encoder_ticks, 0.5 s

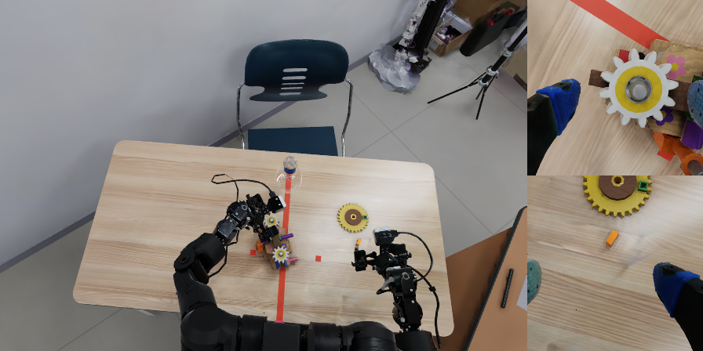R joints -13 44 3 101 42 8 -45, 302 -251 149, 62 15 -77, 24 -97 0, 77. L joints -49 -20 64 51 -42 -31 37, 381 52 87, 25 -44 -86, -87 -50 0, 75. Camera -28 50 1249, 44 3 -90, 9 -100 1
1905,2550,2080,3192,2524,2138,1534,77,1491,1815,2779,2629,1573,1695,2474,75

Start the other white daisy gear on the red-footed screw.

1905,2550,2080,3192,2524,2138,1534,77,1572,1806,2724,2768,1535,1978,2566,75
